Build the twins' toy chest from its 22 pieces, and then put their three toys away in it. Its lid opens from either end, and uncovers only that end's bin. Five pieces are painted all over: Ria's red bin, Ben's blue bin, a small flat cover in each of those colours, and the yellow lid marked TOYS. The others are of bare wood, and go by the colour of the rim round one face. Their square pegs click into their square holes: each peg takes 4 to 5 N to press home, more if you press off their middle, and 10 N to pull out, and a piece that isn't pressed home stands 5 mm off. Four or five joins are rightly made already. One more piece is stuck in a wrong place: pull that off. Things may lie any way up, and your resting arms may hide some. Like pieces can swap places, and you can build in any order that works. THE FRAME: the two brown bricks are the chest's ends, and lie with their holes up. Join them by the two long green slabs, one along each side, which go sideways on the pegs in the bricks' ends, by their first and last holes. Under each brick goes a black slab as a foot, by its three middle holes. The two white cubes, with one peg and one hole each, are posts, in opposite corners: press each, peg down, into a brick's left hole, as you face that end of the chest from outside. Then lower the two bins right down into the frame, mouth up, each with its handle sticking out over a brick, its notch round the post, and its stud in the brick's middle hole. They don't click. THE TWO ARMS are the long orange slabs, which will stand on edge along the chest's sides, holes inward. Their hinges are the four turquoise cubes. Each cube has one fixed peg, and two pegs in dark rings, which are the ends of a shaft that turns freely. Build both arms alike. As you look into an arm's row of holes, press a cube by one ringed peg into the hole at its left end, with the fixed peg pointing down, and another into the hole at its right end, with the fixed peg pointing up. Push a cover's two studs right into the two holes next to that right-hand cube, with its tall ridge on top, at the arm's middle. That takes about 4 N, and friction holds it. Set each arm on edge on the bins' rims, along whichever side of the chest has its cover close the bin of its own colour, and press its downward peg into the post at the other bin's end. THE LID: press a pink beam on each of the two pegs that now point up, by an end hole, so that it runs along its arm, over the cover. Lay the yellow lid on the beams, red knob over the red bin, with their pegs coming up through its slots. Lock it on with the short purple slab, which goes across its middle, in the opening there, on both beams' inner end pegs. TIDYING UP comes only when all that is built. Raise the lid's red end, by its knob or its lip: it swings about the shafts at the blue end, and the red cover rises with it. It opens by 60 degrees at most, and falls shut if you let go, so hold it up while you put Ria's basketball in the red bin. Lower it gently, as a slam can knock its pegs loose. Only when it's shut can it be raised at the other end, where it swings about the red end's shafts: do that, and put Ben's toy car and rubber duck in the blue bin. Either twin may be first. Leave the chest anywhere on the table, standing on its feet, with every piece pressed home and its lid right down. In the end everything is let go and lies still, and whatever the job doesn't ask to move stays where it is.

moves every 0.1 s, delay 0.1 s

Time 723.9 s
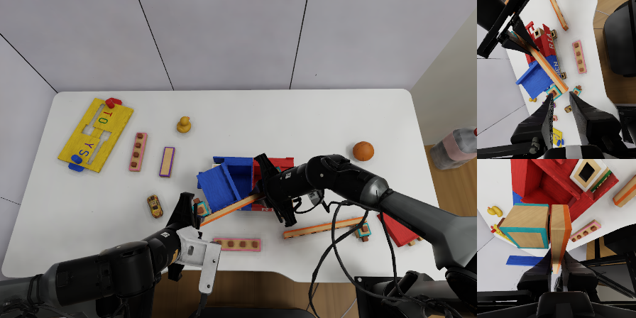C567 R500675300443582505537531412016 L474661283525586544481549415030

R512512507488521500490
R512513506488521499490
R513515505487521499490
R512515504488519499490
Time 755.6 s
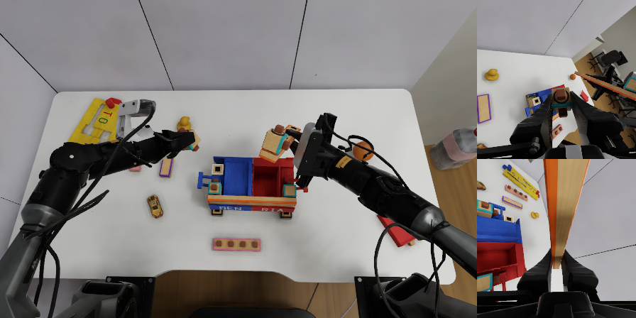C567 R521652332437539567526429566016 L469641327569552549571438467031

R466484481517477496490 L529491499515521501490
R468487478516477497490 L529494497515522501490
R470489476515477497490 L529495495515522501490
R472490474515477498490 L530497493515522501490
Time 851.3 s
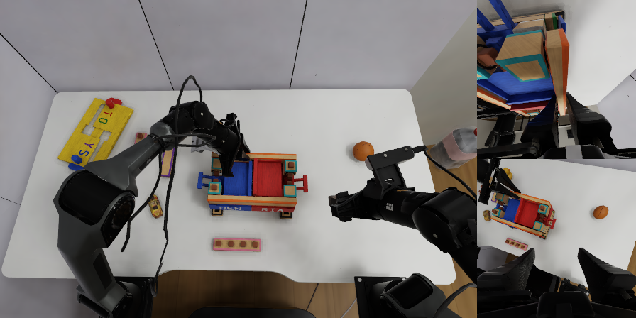C567 R552658295473588538595517527082 L498686333550587498507498600015

L503492501
L504492501
L505493501
L505493501
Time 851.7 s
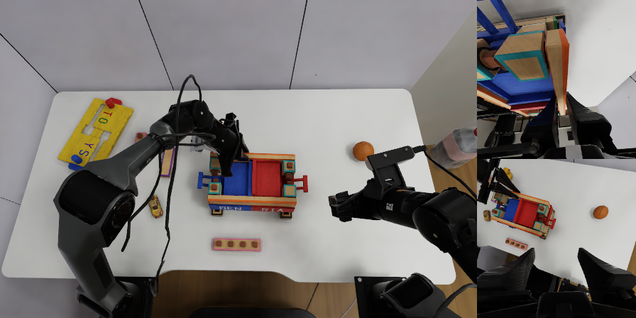C567 R552658295473588538595517527082 L497686333549587497507499600015

L505494500
L505495500
L505495500
L505495499
L505495499
L504495499
L504495499
L504495500
L503495500
L503495500
L503495500
L503495500
L503495500
L503495500
L503495500
L502495501
L502495501
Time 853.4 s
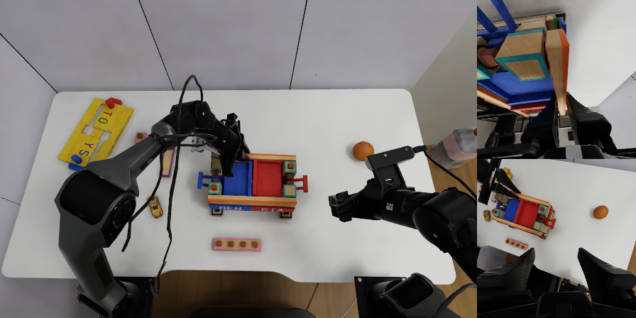C567 R552658295473588538595517527082 L498686332549587497507499600015

L502496501
L502496501
L501496501
L501496501
L501496501
L501496501
L501496501
L501496501
L501497501
L501497501
L501498500
L501498500
L501497500
L501496500
L501497500
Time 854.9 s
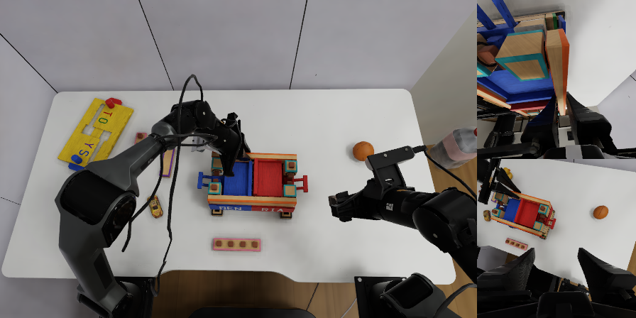C567 R552658295473588538595517527082 L498686333549587498507499600015

L500499500
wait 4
L499500500
L498500500
hold
hold
hold
L498501500
L498502500
L499502500
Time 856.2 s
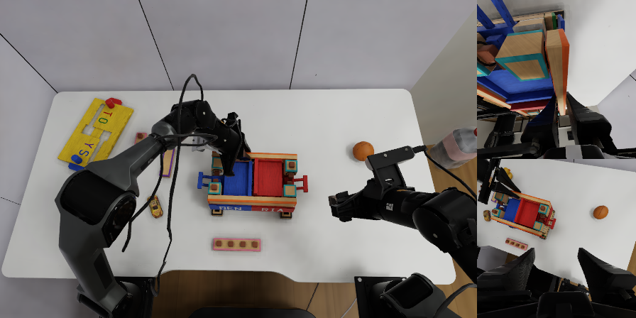C567 R552658295473588538595517527082 L498686333549587498507499600015

hold
L499502500
L499503501
L499503501
L500503501
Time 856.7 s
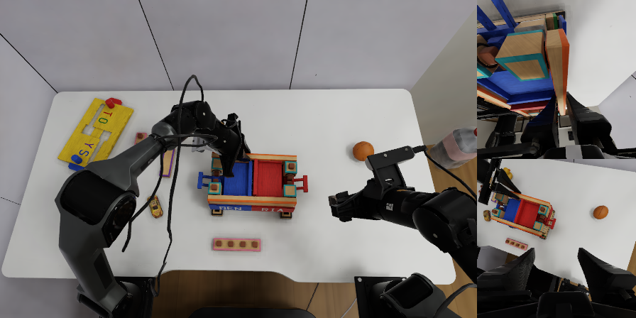C567 R552658295473588538595517527082 L498686332549587497508499600015

L500504501
L500504501
L499503501
L499503501
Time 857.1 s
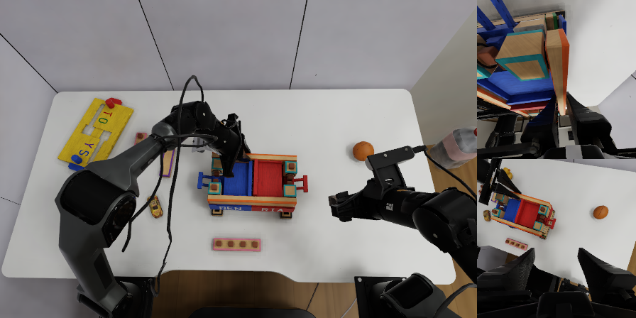C567 R552658295473588538595517527082 L498686332549587498508499600015

L499503501
L499503501
L499503501
L499503501
L499503500
L499503500
L499503500
